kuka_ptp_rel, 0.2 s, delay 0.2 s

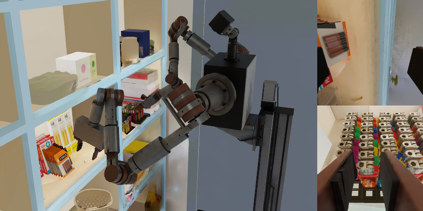R joints -143 -90 141 -121 55 72 140, 513 -209 95, 81 8 -58, 10 -100 0, 22. L joints 43 66 -70 -114 -39 130 45, 459 439 120, 31 -2 -95, -95 3 -31, 72. Camera -332 1594 830, 35 -87 -34, -93 -37 0

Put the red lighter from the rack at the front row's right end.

R: PTP_REL {A1 2.07, A2 0.60, A3 0.48, A4 -0.53, A5 1.59, A6 -0.88, A7 -0.98}
R: GRIP(14.9)
